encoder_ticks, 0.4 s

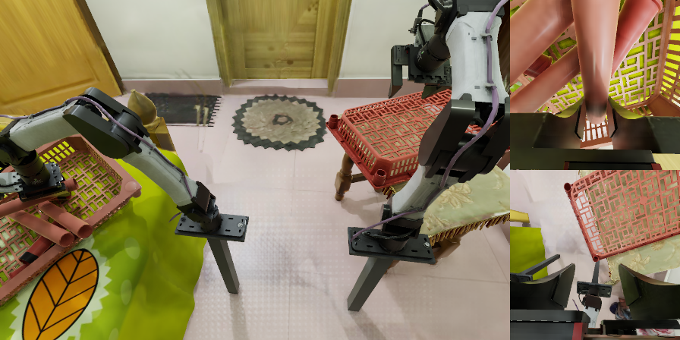R joints -7 78 98 -77 -10 -8, 280 -259 302, 55 10 -83, 9 -99 -7, 80. L joints 95 115 98 -52 8 -36, 4 694 119, 11 37 -92, 75 58 32, 33. Camera -406 2 720, 66 16 -73, 16 -98 -7
1970,2940,3168,1170,1940,1960,80,3130,3355,3161,1457,2140,1633,33

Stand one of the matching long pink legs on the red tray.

2055,2800,2963,1453,1798,2039,77,3121,3142,3002,1475,2239,1763,0
